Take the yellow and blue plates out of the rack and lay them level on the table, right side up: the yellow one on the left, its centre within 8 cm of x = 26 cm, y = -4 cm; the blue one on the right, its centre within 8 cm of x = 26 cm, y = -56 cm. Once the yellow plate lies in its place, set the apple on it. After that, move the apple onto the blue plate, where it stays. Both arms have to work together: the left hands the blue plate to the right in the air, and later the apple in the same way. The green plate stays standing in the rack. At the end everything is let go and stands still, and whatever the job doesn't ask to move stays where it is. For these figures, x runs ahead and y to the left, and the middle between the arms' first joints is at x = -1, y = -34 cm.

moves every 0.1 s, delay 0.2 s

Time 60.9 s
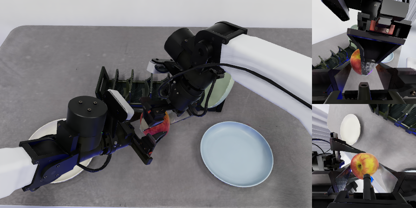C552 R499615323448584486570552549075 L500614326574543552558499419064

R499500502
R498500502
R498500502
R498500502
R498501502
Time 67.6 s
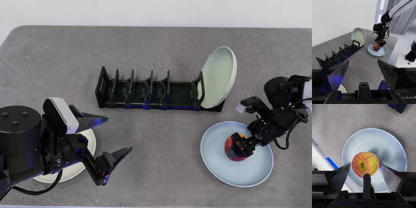C552 R556645323456590494575540552084 L481603312573543553559499419085

R518462499
R519459499
R519460498
R514470497
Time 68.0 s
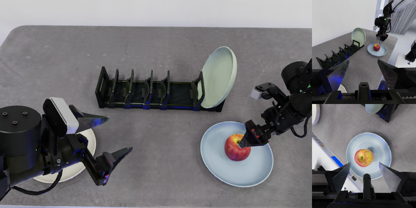C552 R563631325456590496576539552084 L481603312573543553559499419085

R509480496
R504491496
R502496498
hold
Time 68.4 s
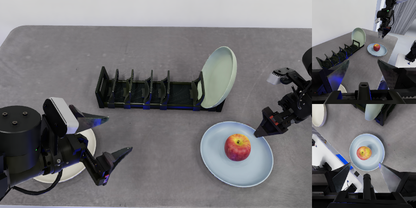C552 R567623325456590495576540552084 L481603312573543553559499419085

hold
hold
hold
hold
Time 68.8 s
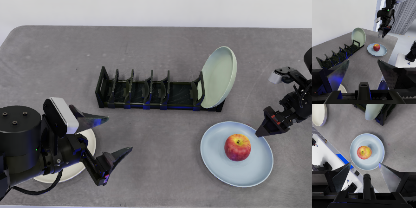C552 R567622325456590494575540552084 L481603312573543553559499419085

hold
hold
hold
hold
